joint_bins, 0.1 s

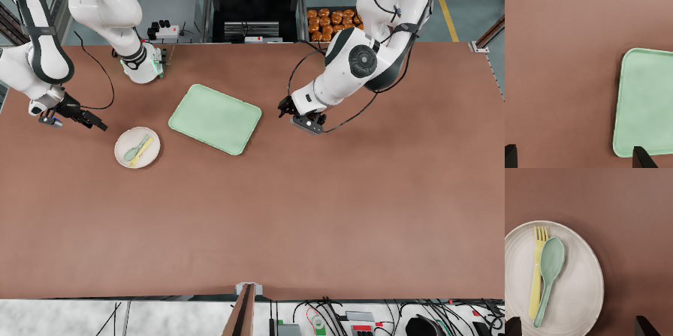R joints -3 -15 -18 -158 27 142 -23, 379 -602 144, 13 31 -94, -30 -89 -34, 90. L joints -24 1 -11 -120 -21 124 -4, 427 152 274, -12 -30 -95, -32 -89 33, 89. Camera 865 31 1042, -33 -2 -94, 0 100 -2

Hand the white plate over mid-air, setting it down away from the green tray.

128 128 127 127 128 129 127 255 128 128 128 128 128 128 128 254
